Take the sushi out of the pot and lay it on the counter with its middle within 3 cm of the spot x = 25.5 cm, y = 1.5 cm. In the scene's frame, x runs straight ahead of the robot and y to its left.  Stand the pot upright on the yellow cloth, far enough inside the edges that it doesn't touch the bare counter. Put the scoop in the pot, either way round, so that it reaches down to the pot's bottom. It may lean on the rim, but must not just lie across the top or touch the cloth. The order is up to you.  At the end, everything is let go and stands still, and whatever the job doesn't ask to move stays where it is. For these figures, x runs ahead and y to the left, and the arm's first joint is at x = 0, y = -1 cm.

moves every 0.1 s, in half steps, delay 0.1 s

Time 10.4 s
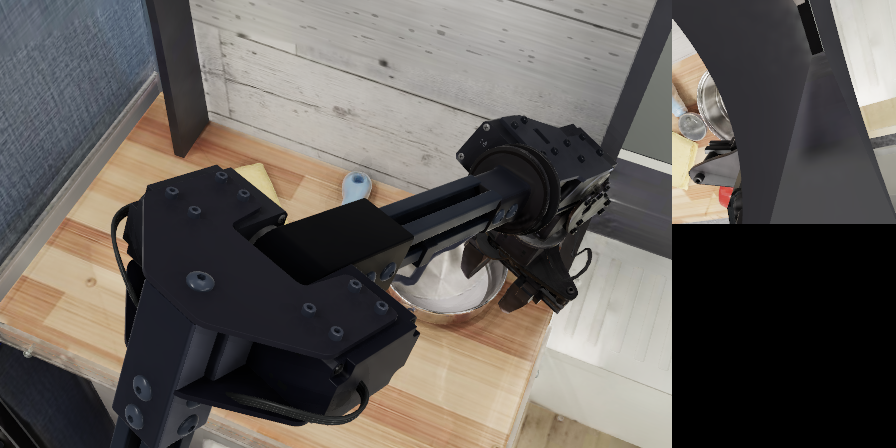C556 R529642337488598513432482571031

R504498500500502498500
R504494500
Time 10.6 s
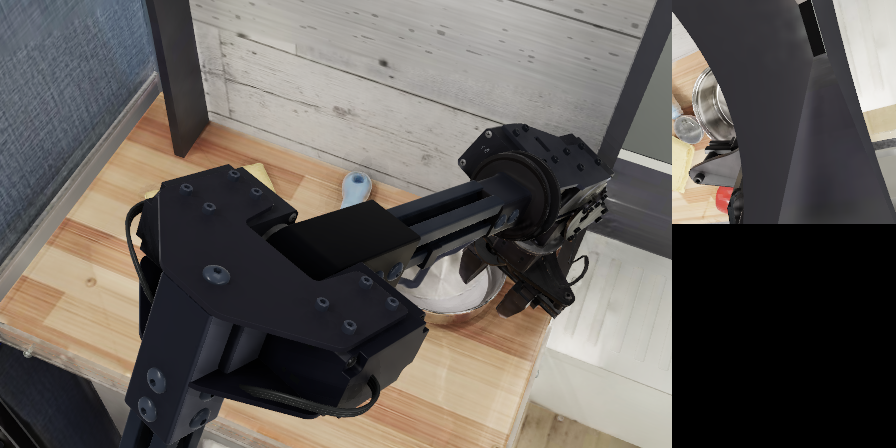C556 R528644337487598513432482571031

R502496498
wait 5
R502514502
R500528504
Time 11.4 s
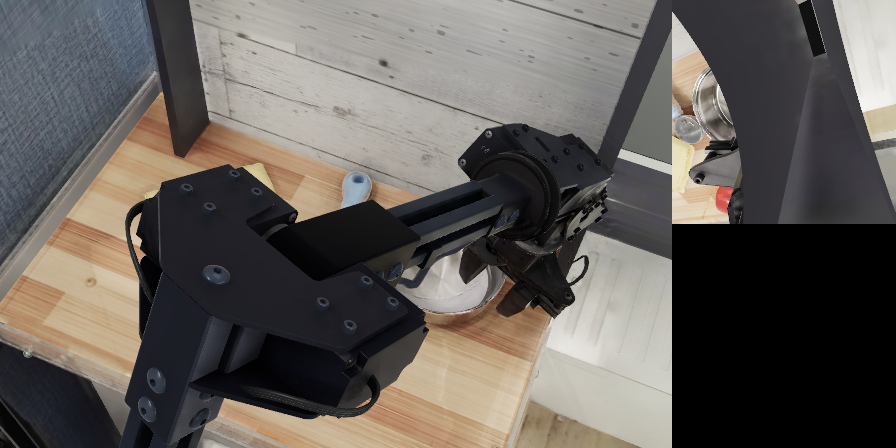C556 R529644337488598513432482571031

R500530504
R496536502
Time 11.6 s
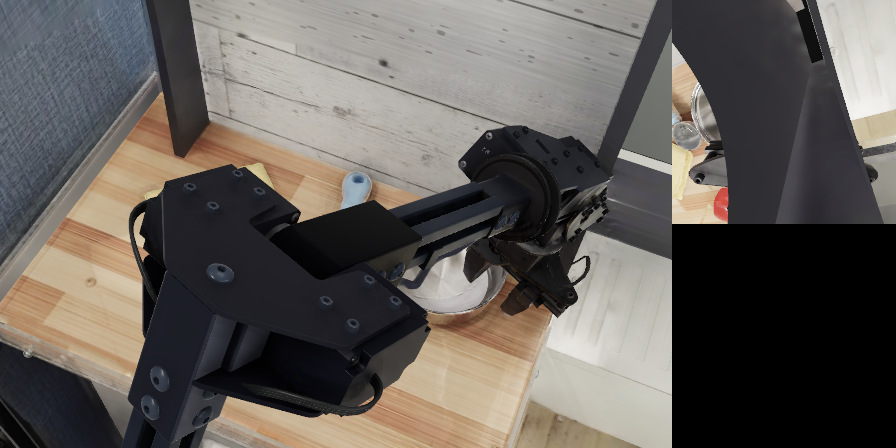C556 R530645338490598514432482571031

R486538505498498504500
R479538506498496506500
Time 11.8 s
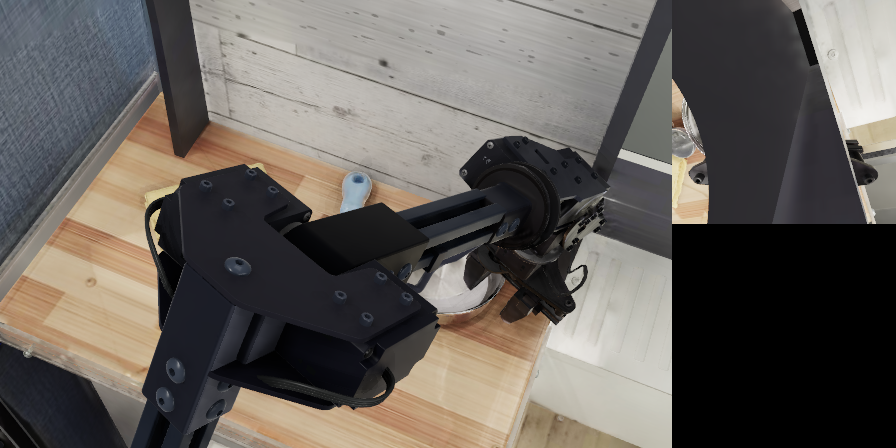C556 R530648338490598514433482572031

R490520501498498504492
R502500500500500500492
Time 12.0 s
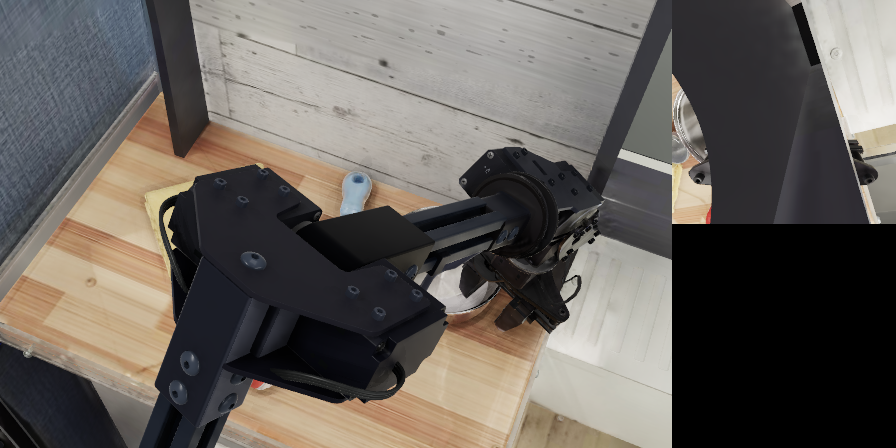C556 R529651338488598514433482572029

R502496500500500500473
R500500500500500500476
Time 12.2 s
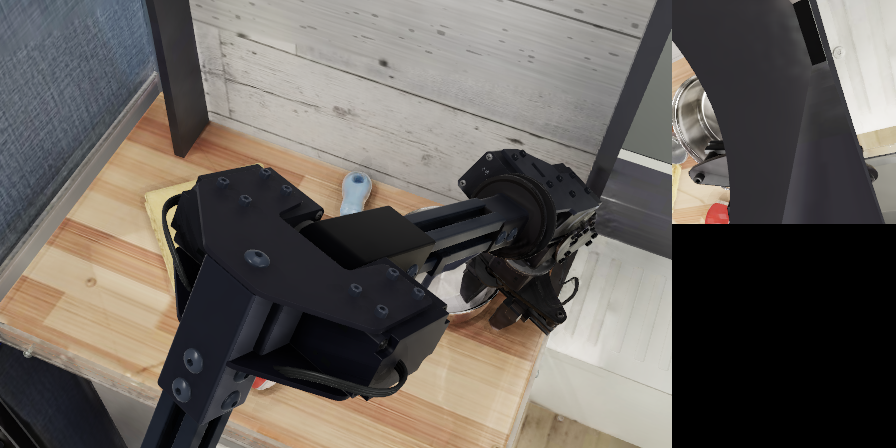C556 R529651338488598514433482572017

R498500500500500500490
hold
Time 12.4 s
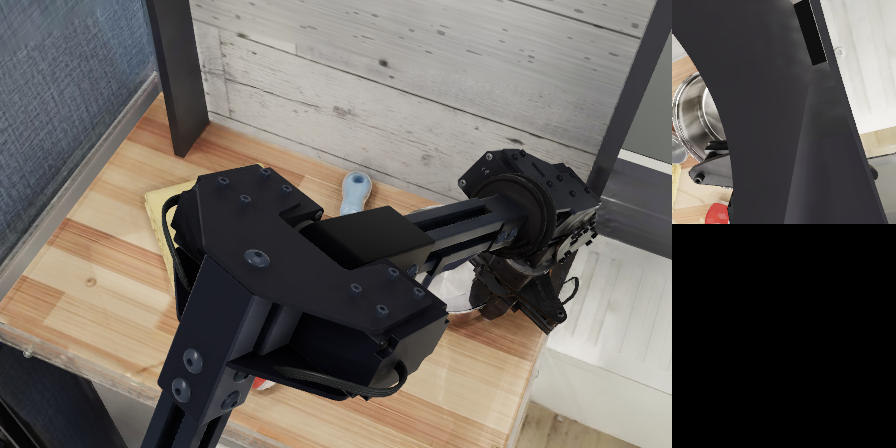C556 R529651338488598514433482572005

hold
hold
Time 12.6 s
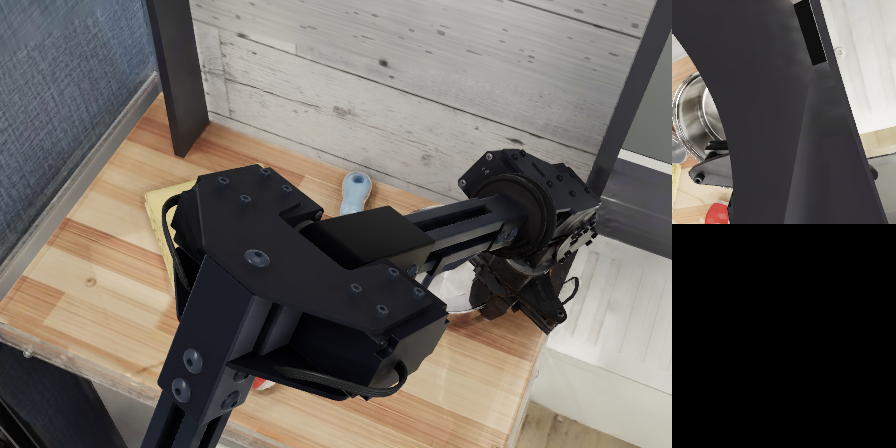C556 R529651338488598514433482572005

R498486502
R500470500
R500458500
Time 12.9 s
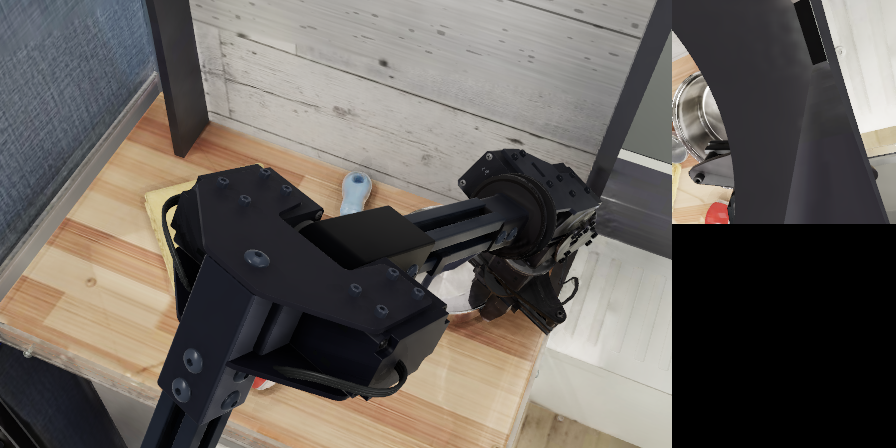C556 R528650337486598512433481572005

R502446502
R508448503
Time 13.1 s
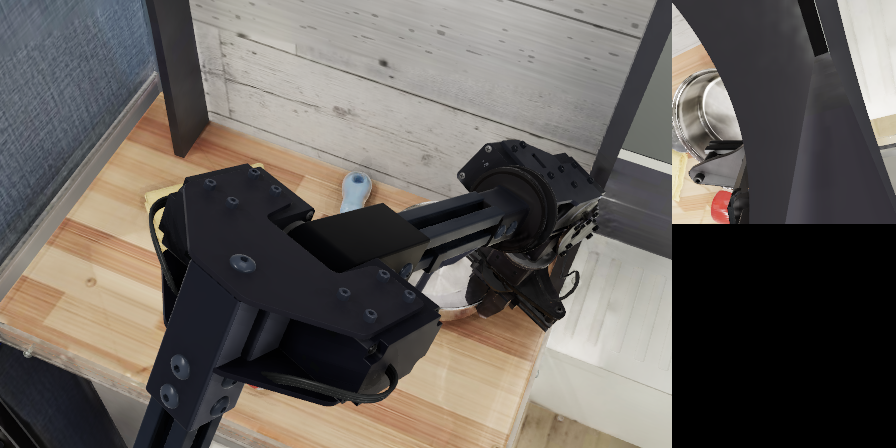C556 R528647337486598512433481572005

R510454503502502494496
R504478502502502496496
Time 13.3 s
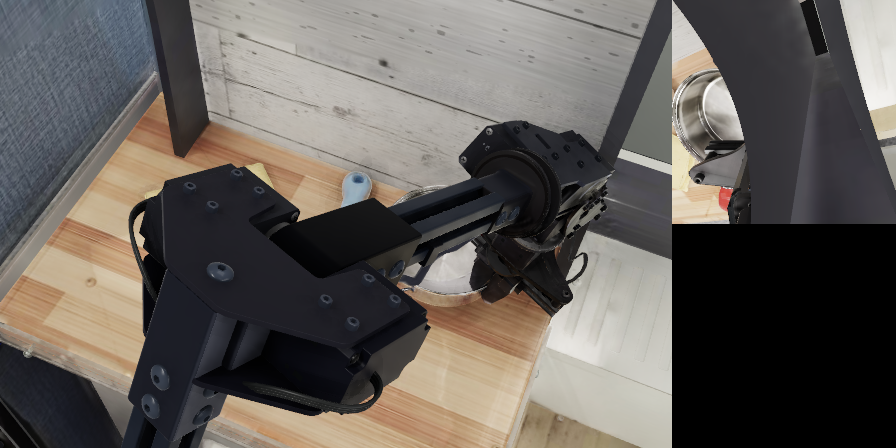C556 R528643338487598513433482572005

R496498504500498500496
R496502504
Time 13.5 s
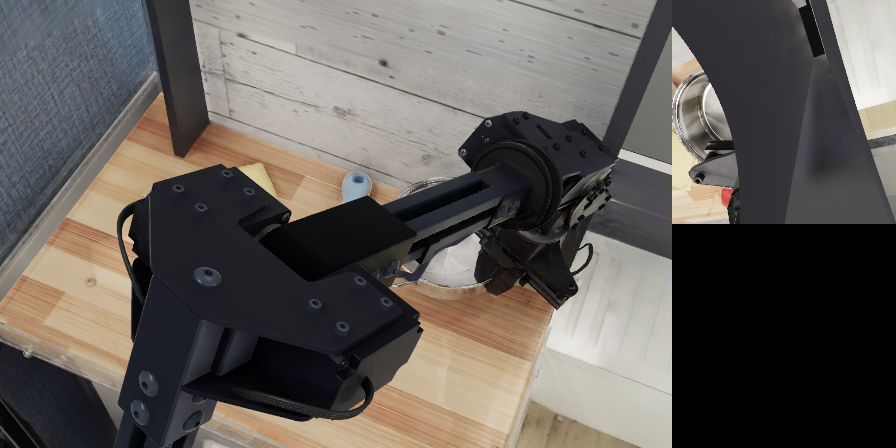C556 R529641338488598513433482572005

R498500502
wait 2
R480500504
R461500511
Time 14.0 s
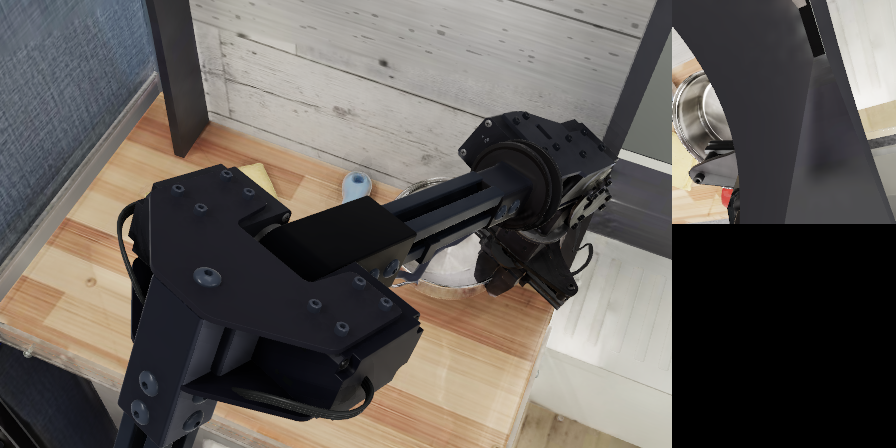C556 R529641338488598513433482572005

R428498522
R405494530
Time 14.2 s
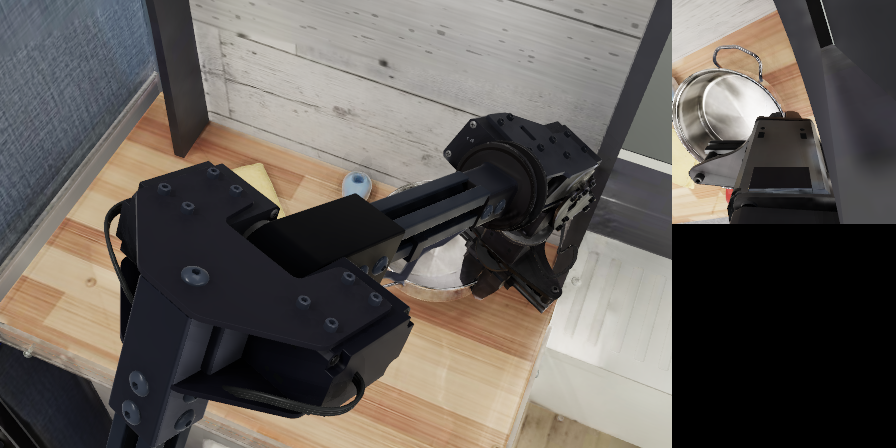C556 R523642339487598512435483574005

R389492533
R387492537
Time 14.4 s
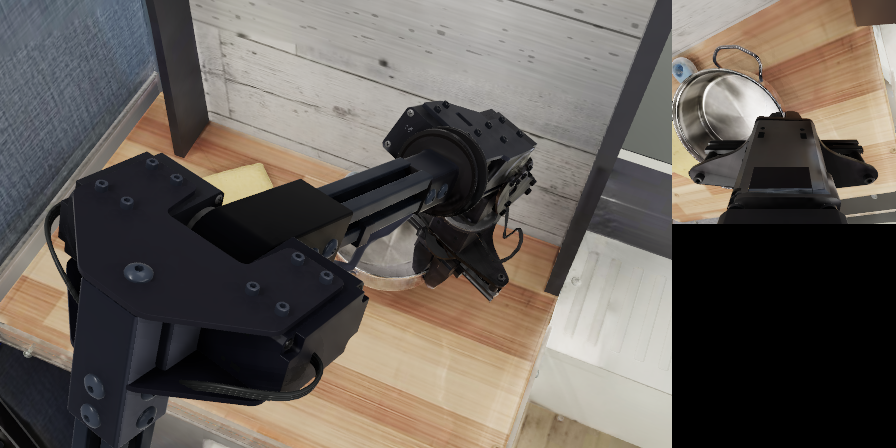C556 R515642341487599512434483573005

R387494535502494498496
R385494532
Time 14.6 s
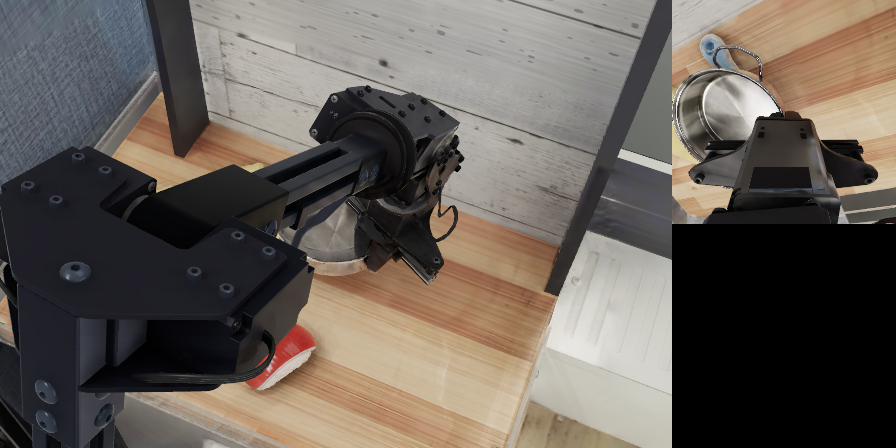C556 R504642344487599512434483574005

R397504529502494500496
R410514524502494500496
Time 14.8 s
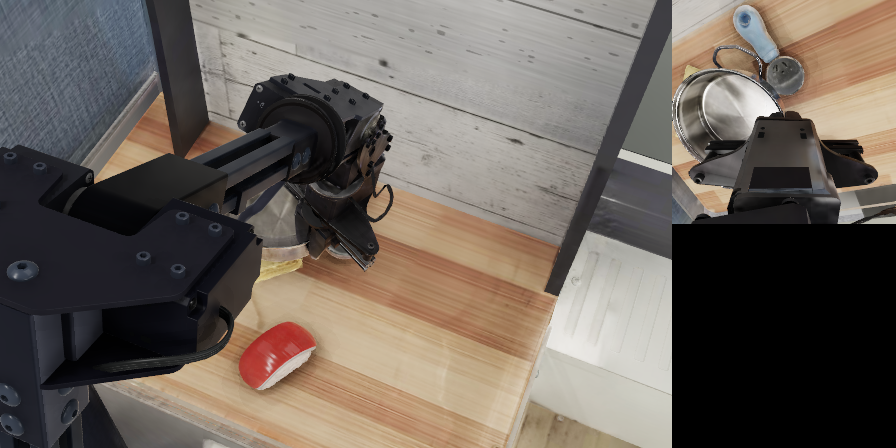C556 R494642347487598512434482573005

R443526515
R467540507
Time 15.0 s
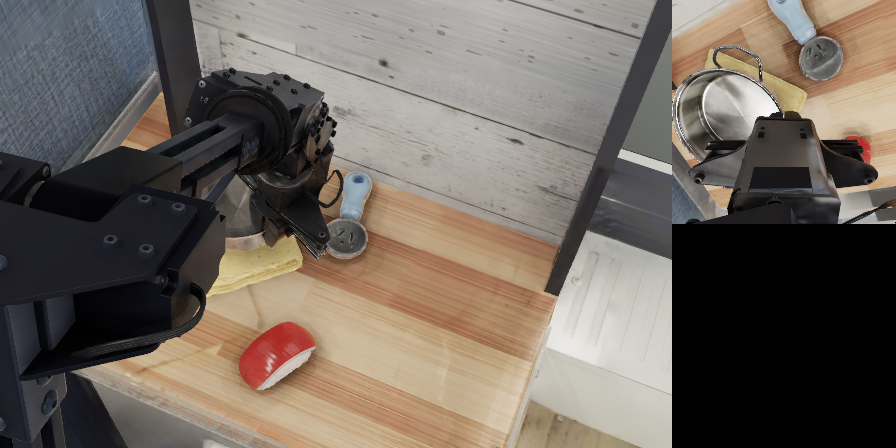C556 R486643349488598514433482572005

R480542500
R483544493496496502496
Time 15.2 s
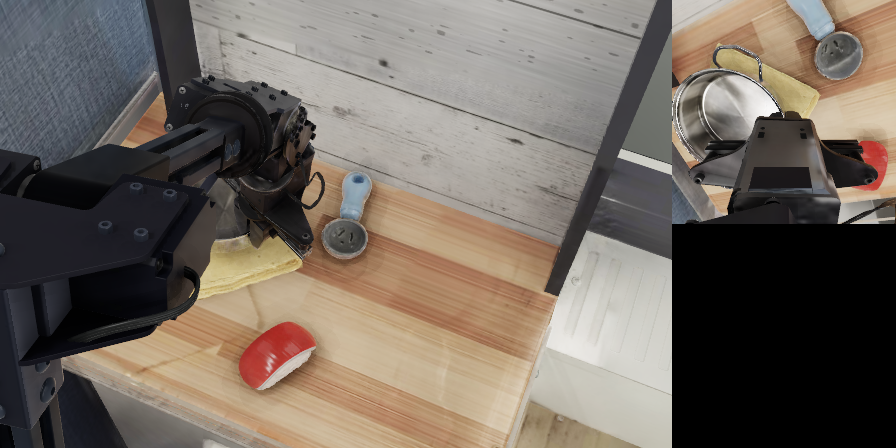C556 R484646350489598514432482571005

R490520497498498502496
R504498502
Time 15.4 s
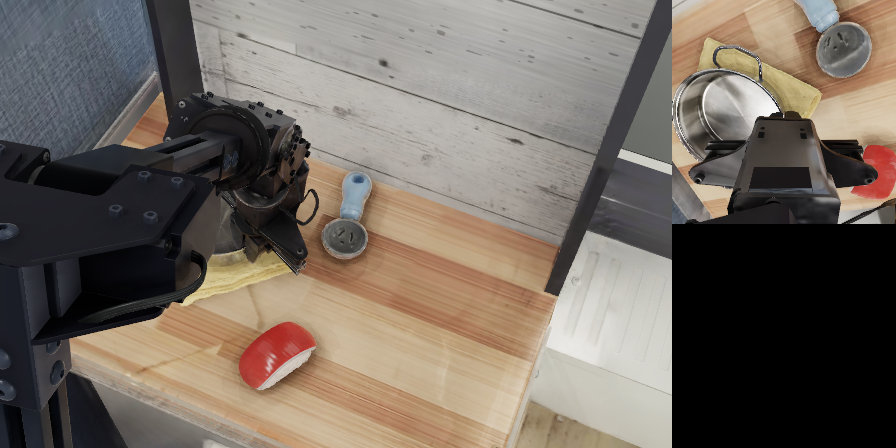C556 R483649350488598514433482572005

R502496502500502500523
R500500500500502500523
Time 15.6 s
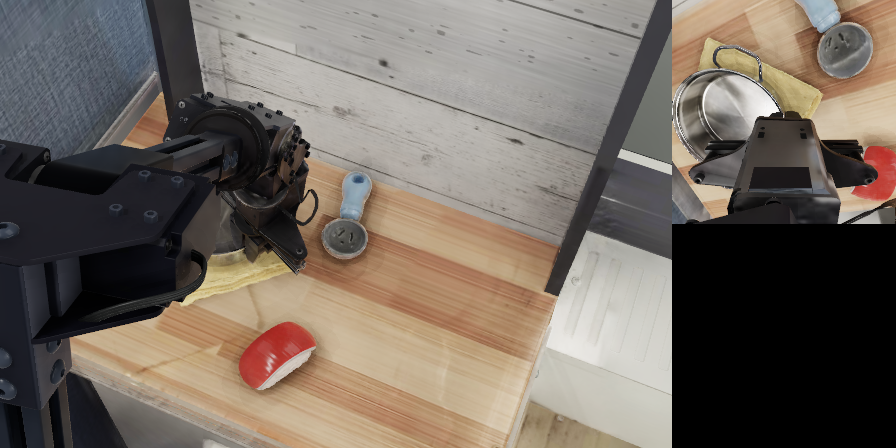C556 R483649350488598514433482572008

R500502500500500500516
hold
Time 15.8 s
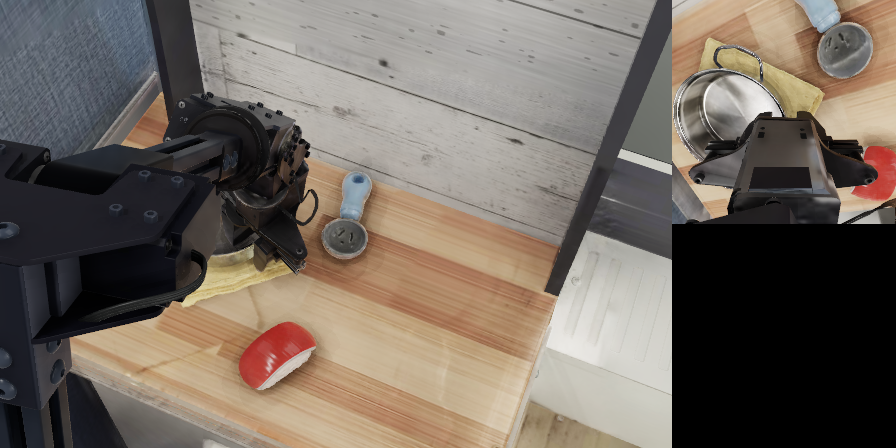C556 R483649350488598514433482572025

hold
hold
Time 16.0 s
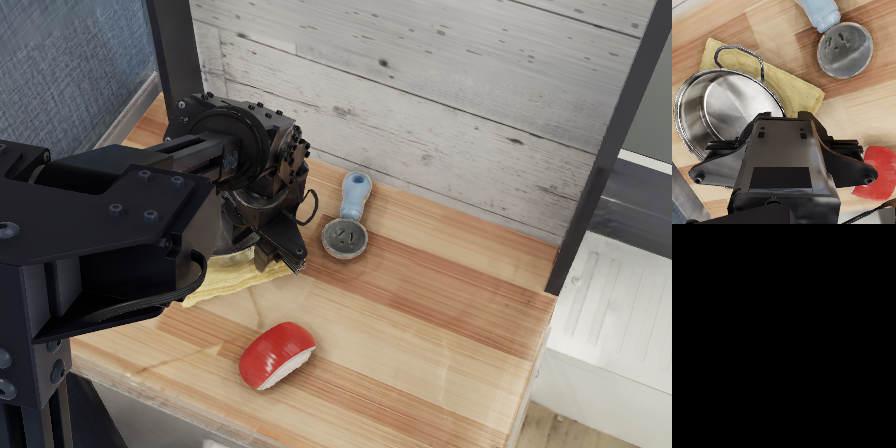C556 R483649350488598514433482572026

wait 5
R502482498
R504464498
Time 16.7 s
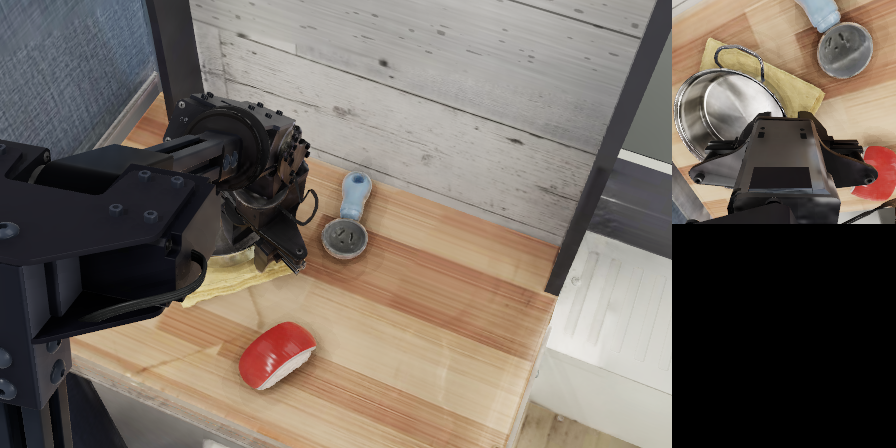C556 R483649350488598513433482572026

R512444501500492498516
R523426510503484492516
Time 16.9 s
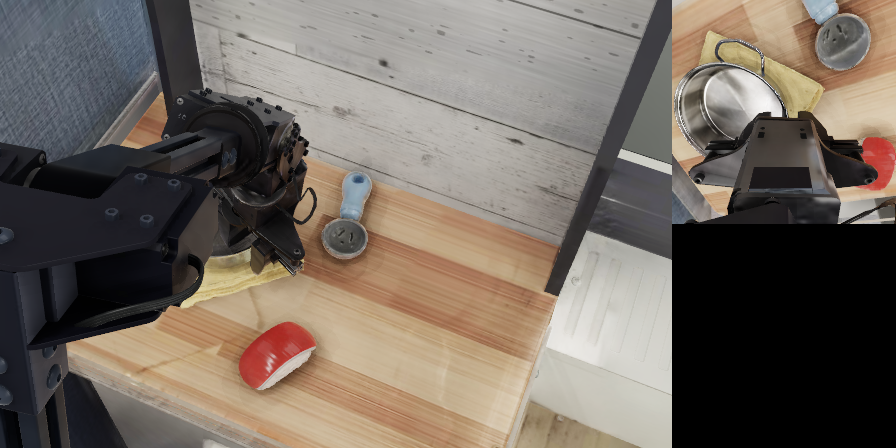C556 R483647349487599510432483571030

R548444524505464486508
R565466536506446480500
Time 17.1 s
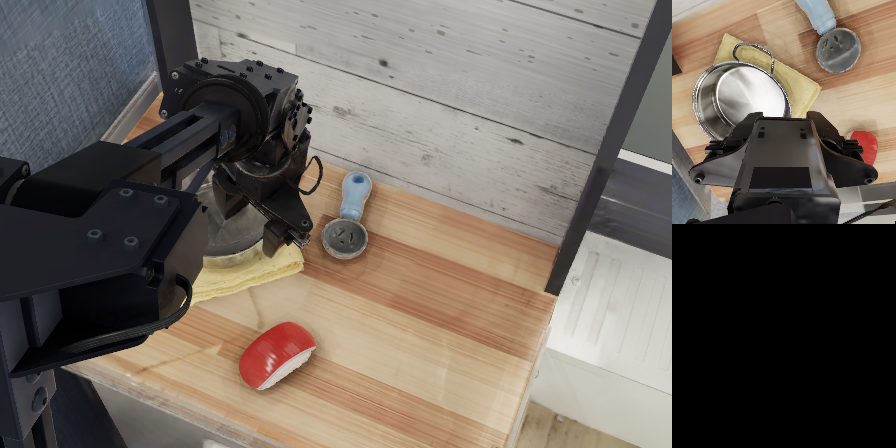C556 R485640350489599510425485564041

R573490536504444478500
R571508536500442480500
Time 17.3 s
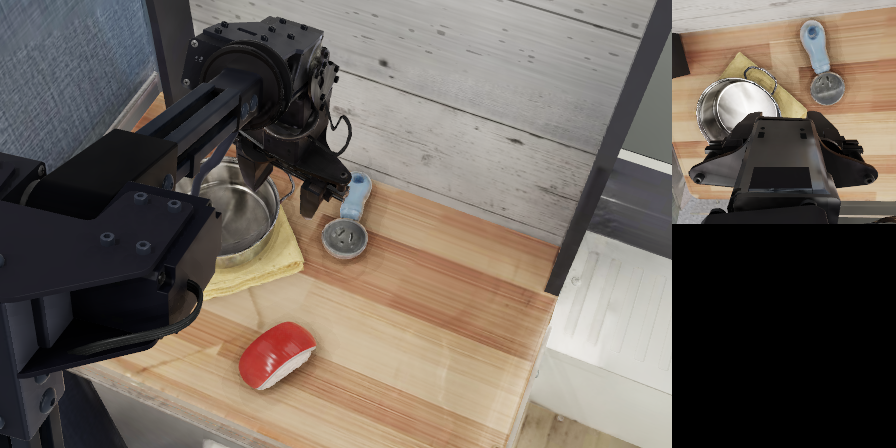C556 R492636355494599512412489545041

R556526529499460486500
R542536522499478492500
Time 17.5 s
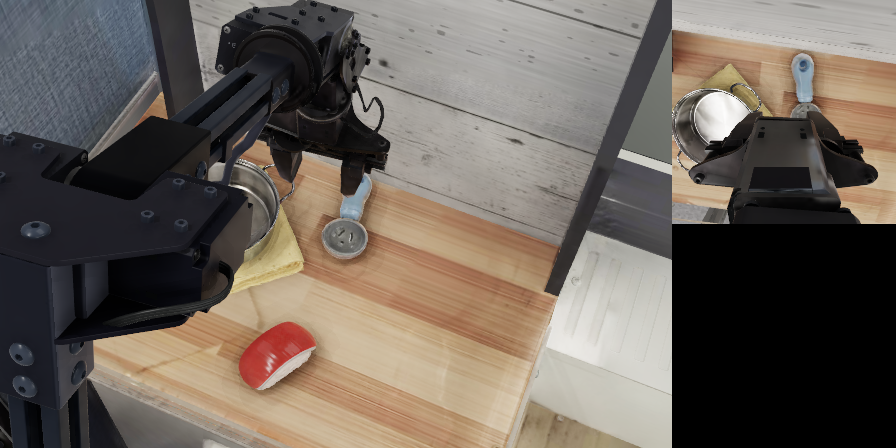C556 R498637358499599512404495527041

R529538509499490494500
R524536504
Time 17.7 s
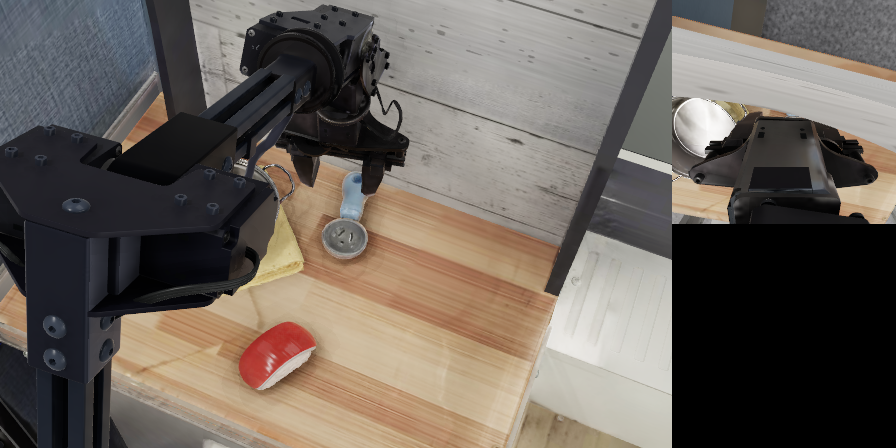C556 R501640360500599511402498520041

R508516499
R496500498
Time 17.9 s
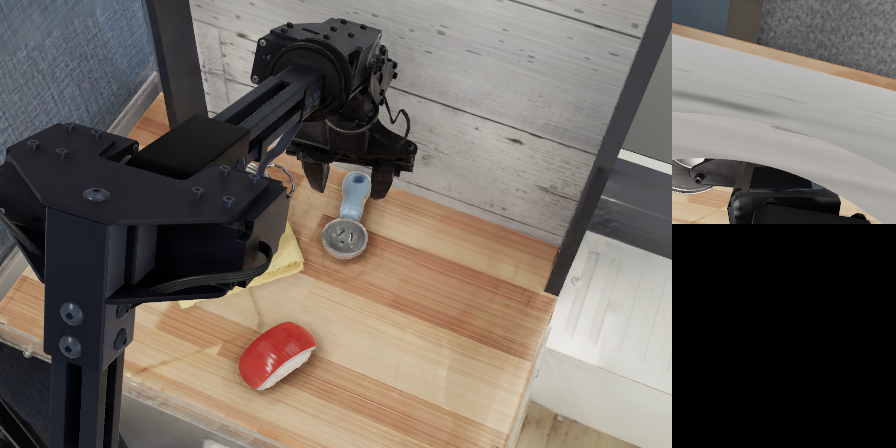C556 R502643360501599511402499520041

R496496502
hold
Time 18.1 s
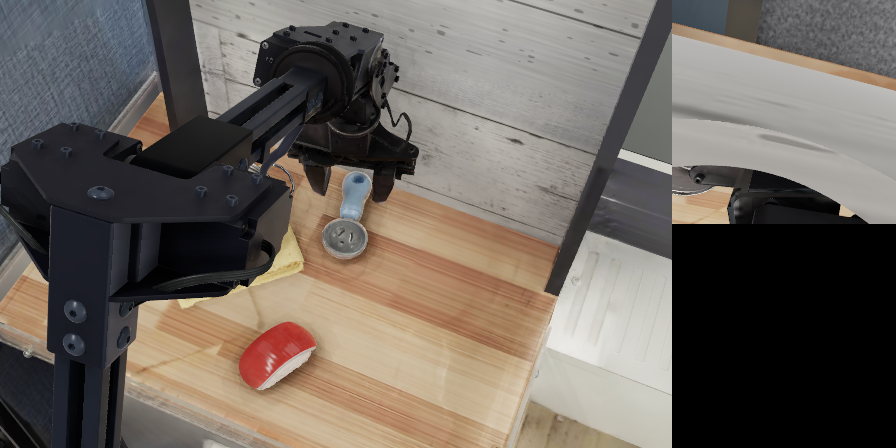C556 R503644360501599511402499520041

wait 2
R500514500
R502528500
R502536502
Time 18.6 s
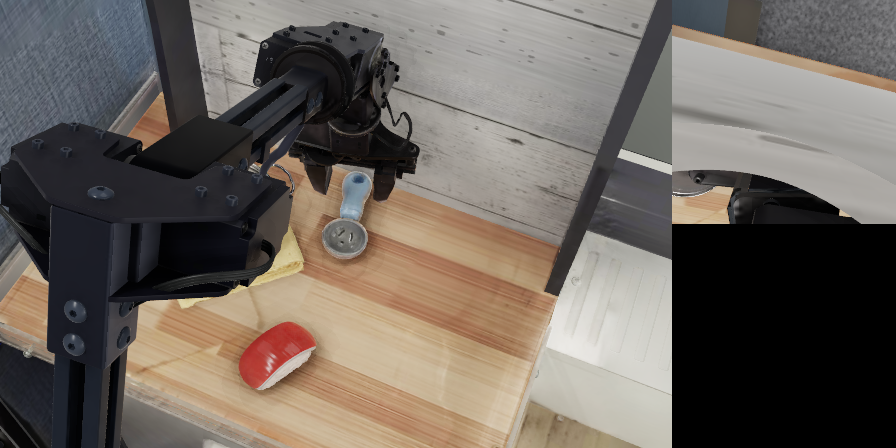C556 R503644361502599513402500520041

R498542500
R490542499496498504500
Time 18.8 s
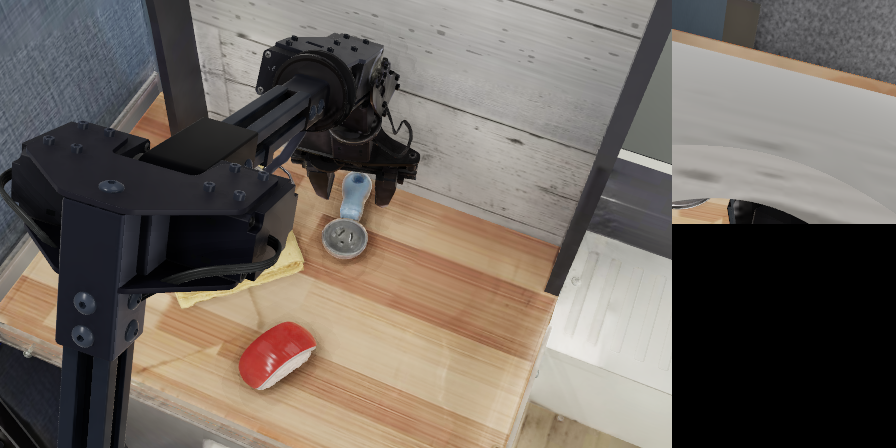C556 R503648361502599513402500520041

R486542495496496506500
R494518499500500502494
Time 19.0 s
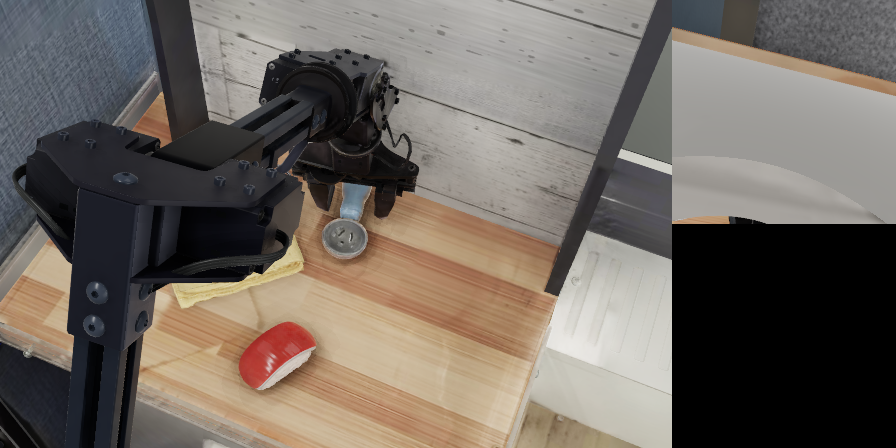C556 R503651361502599511402499520041

R504498500500502498494
R504494502500502498470
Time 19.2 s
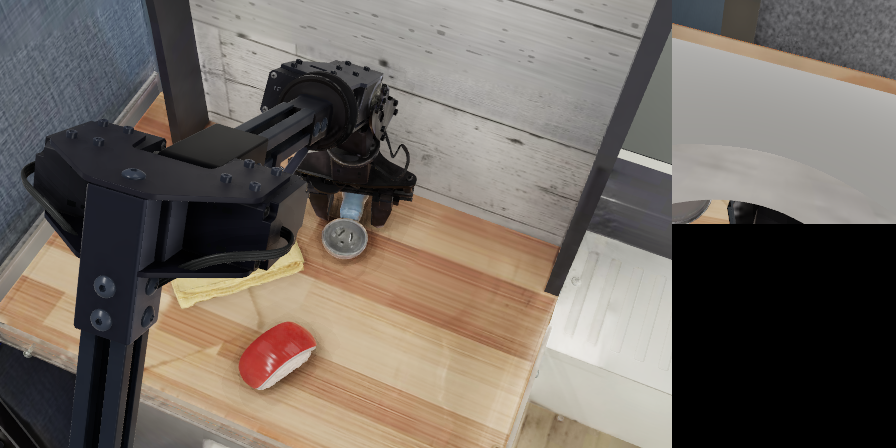C556 R503653360501599511402499520038

R502496502502502500473
R500498502500500500486
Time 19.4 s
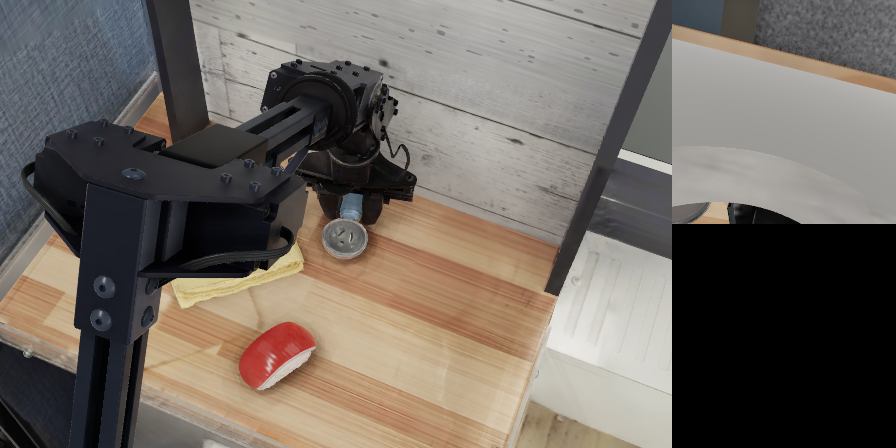C556 R503653360501599511402499520021

R500498502500500500489
R500500500500500500489
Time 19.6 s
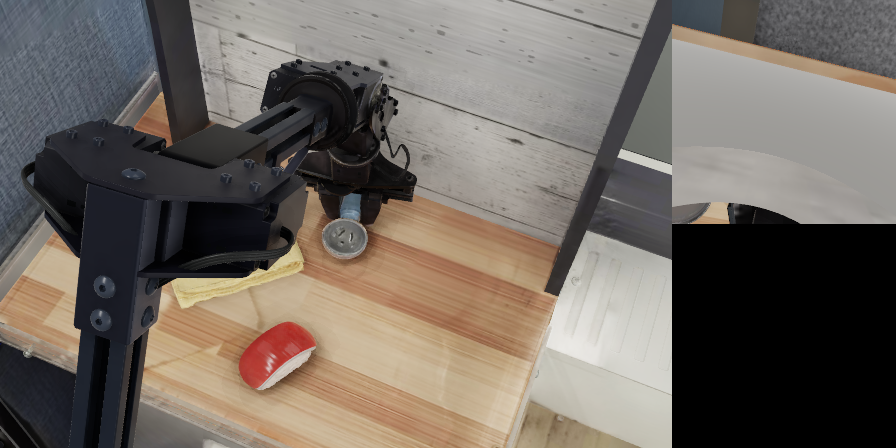C556 R503653360501599511402499520021

R500498502500500500489
R500478502
R500460502
R502446504
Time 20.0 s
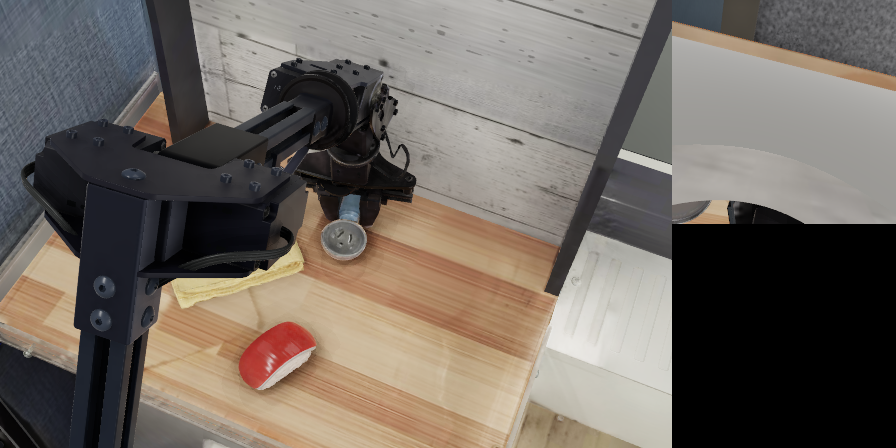C556 R503652360500600509402499520021

R501432506
R508438505506502497490
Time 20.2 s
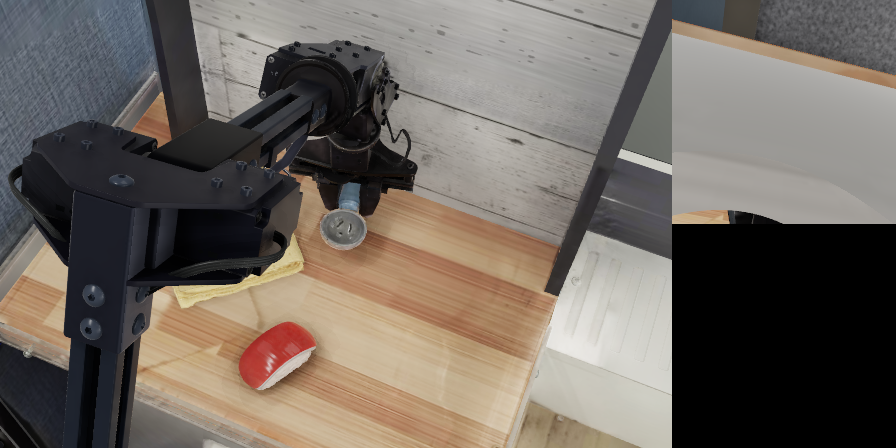C556 R503647360500600508402498520021

R512446505506502497490
R504474504
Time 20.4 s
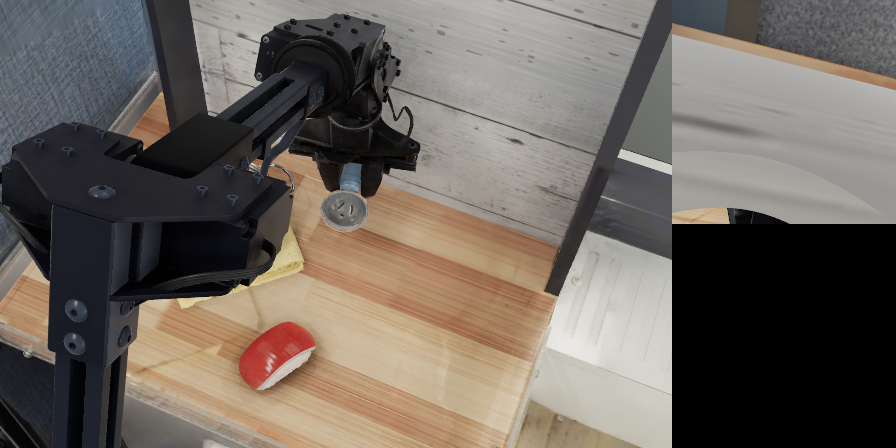C556 R503642360501600510402499520021

R494500503502498500490
R494504499
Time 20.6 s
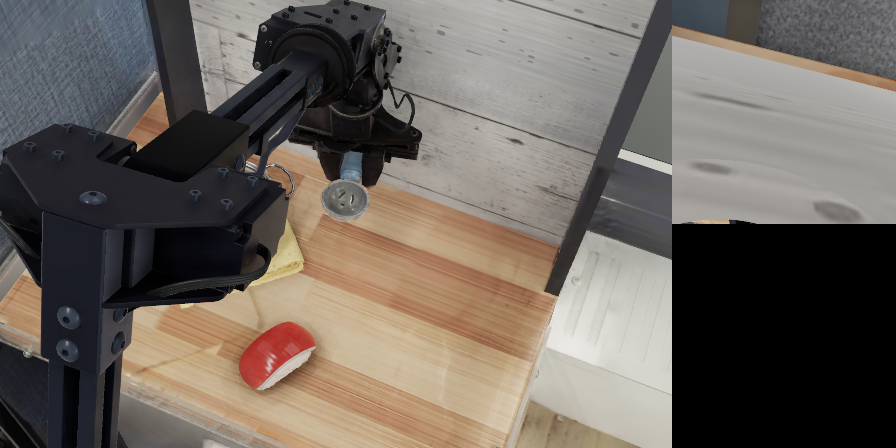C556 R503640361501599511402499520021

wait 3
R478496504508500499490
R455494504514500497490
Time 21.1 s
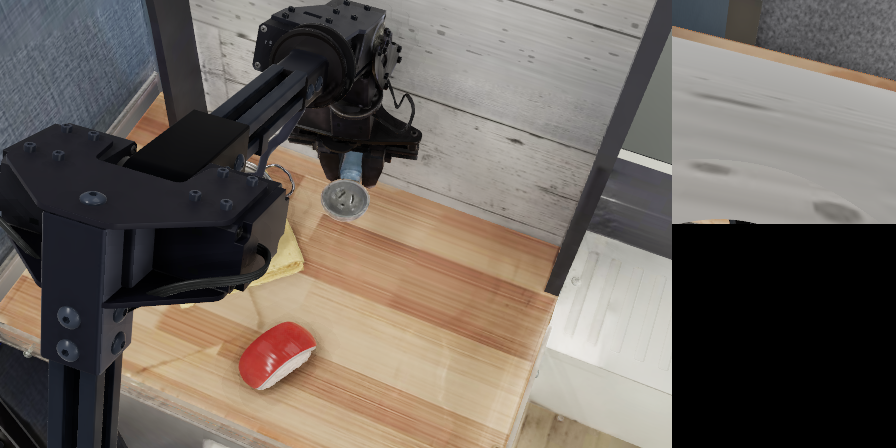C556 R503640361502599511402499521021

R419484505535498493490
R389476511553496490490
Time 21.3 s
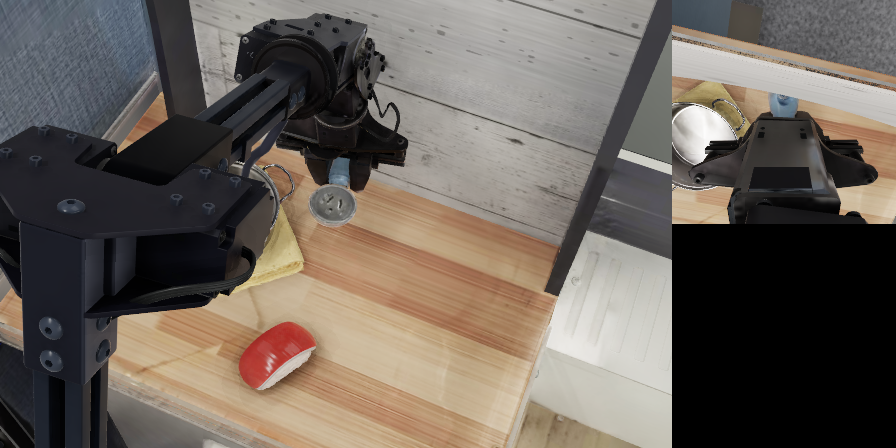C556 R499640361504598519402500522021

R385486504549494492490
R397500505543494492490
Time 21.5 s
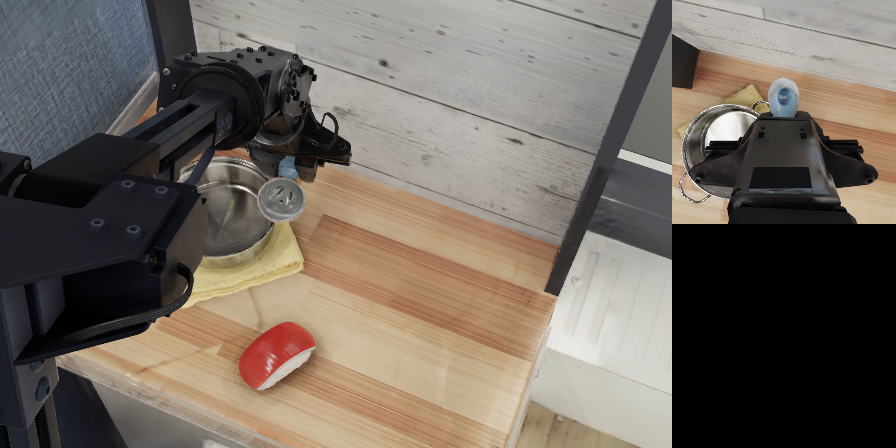C556 R485638362508590542402498522021

R436528501527494494490
R462544499510492497490
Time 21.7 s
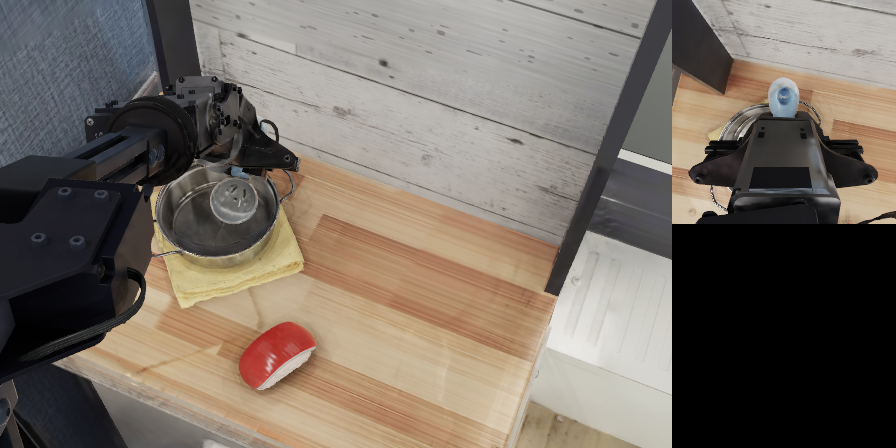C556 R480640363510585551402499522021

R480548494
R483550489494494501490
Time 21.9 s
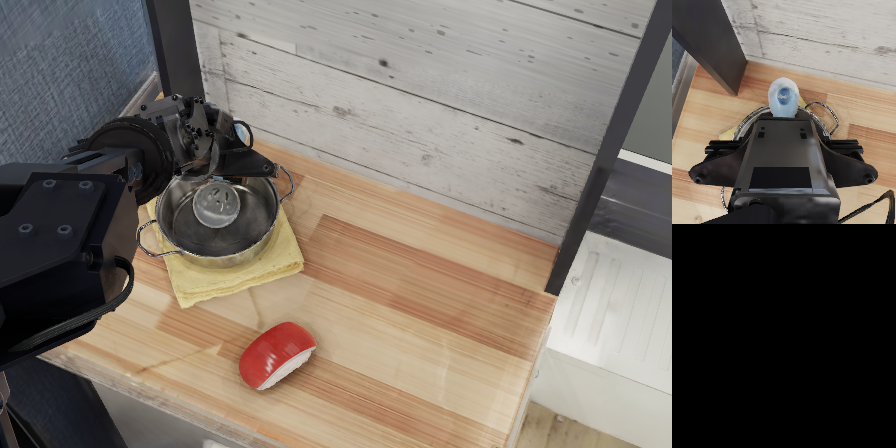C556 R478642363511582555402499521021

R490524495496496502490
R504498504500502500490
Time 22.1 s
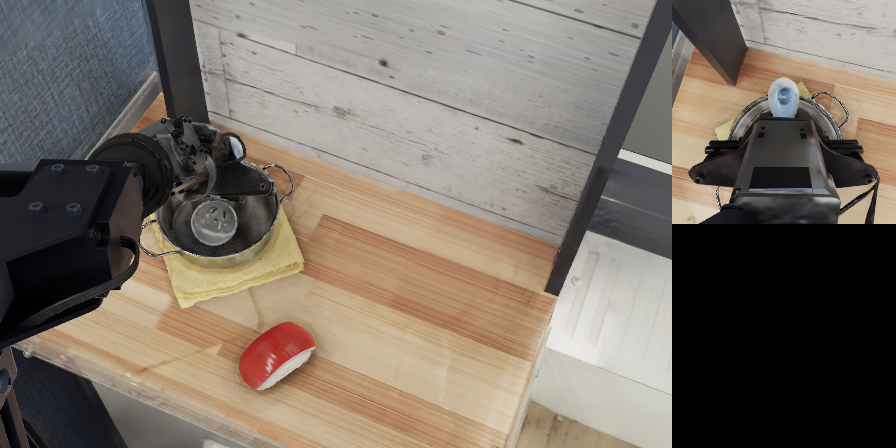C556 R477646362510583554402499520021

R504494504502502498515
R502498502502500500515
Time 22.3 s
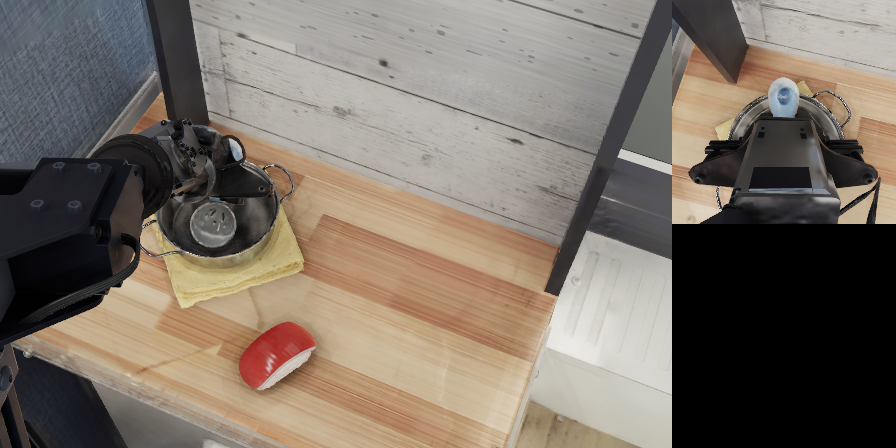C556 R477646362510583554402499520024

R500500500500498500510
hold
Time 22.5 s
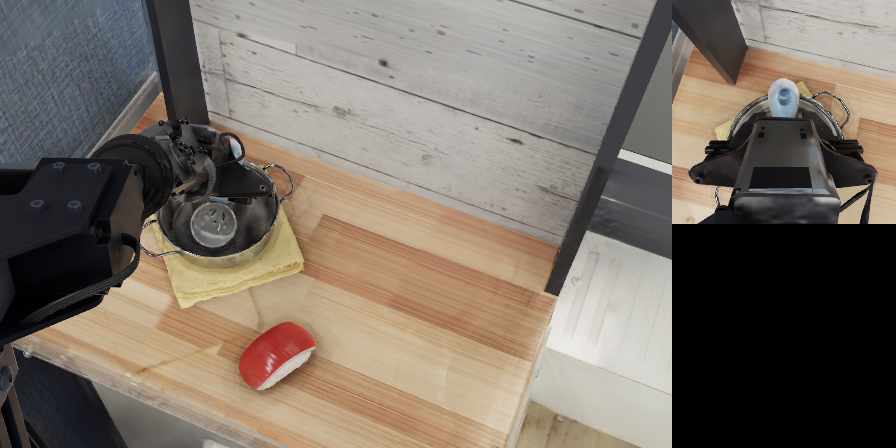C556 R477646362510583554402499519034

hold
hold
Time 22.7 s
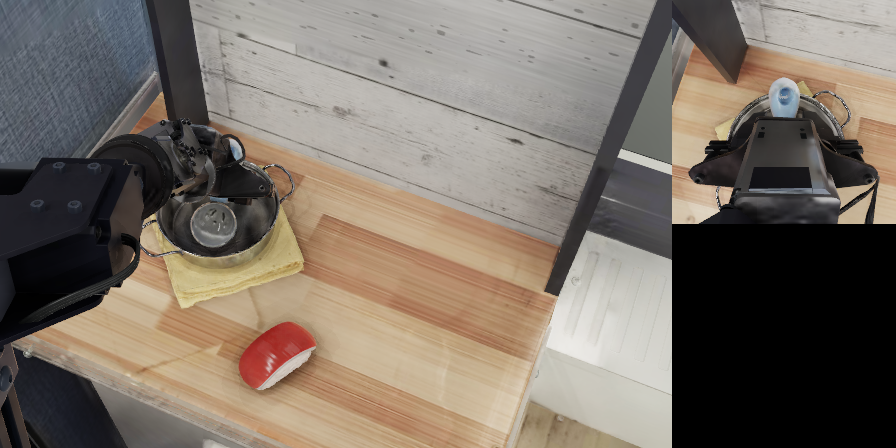C556 R477646362510583554402499519034

hold
hold
hold
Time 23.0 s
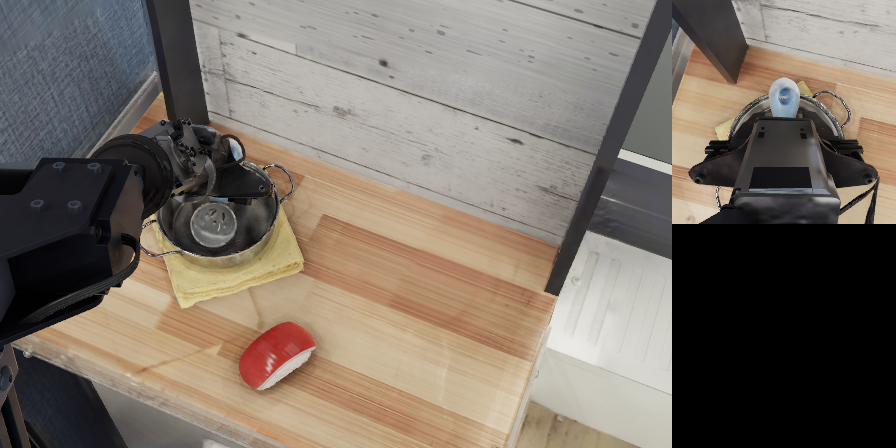C556 R476646362510583554402499519034

hold
R499484492
R497468486
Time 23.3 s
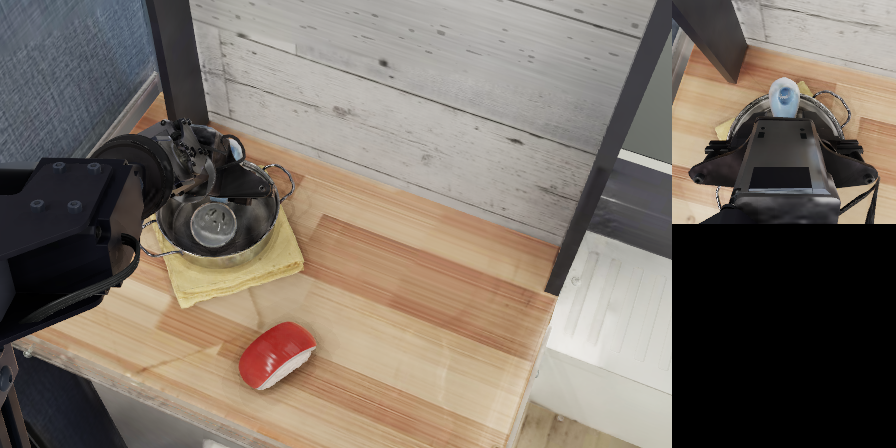C556 R476646362510584554402499519034

R494446477500502500522
R492428471502502500522
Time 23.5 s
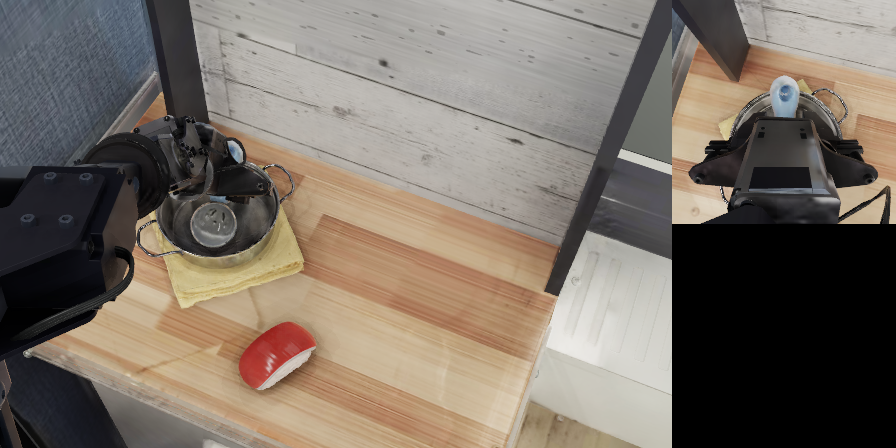C556 R476643360510584553402499520039

R490430475504500500512
R490440481
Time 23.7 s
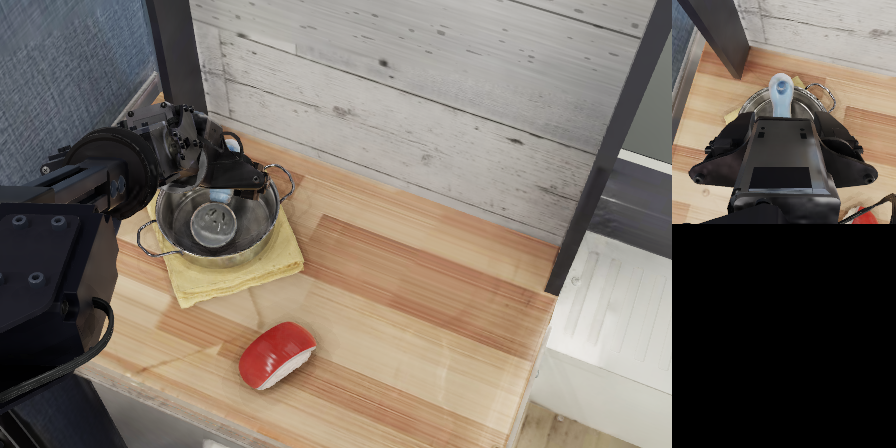C556 R476636357510584553402499521055

R487458483
R483470487500496500500
